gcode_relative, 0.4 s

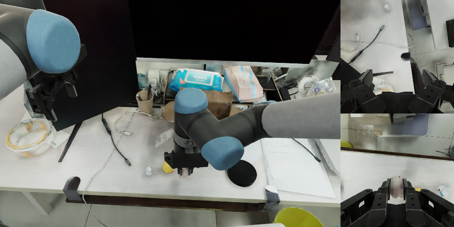R 294 -16 88, 0 0 -100, 0 100 0, 20. L 339 300 330, 0 1 -100, -96 27 0, 85. Camera -109 49 720, 72 -3 -69, -4 -100 0

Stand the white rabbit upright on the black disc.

T1 G91 G1 X0.0 Y-0.5 Z0.9 A0.0 B0.0 C0.0 S0.3
T2 G91 G1 X0.0 Y0.0 Z0.0 A0.0 B0.0 C0.0 S85.0
